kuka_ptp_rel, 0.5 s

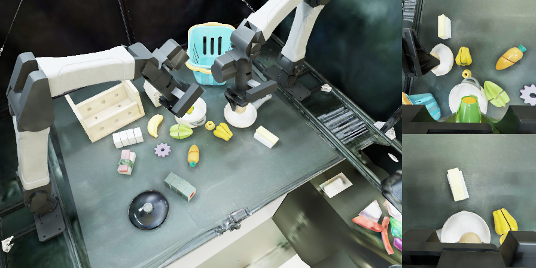R joints -1 89 59 -58 -20 -85, -30 -202 69, -35 2 -94, 3 100 1, 40. L joints 8 115 99 -47 14 82, 40 -26 122, -21 -44 -87, -21 89 -40, 43. Camera -477 229 781, 48 -30 -82, -53 -85 0

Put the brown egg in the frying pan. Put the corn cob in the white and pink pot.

R: PTP_REL {A1 -0.20, A2 0.34, A3 0.52, A4 -0.43, A5 0.04, A6 -0.09}
R: GRIP(29.5)
L: PTP_REL {A1 1.59, A2 7.77, A3 8.00, A4 -1.15, A5 1.30, A6 6.90}
L: GRIP(36.2)
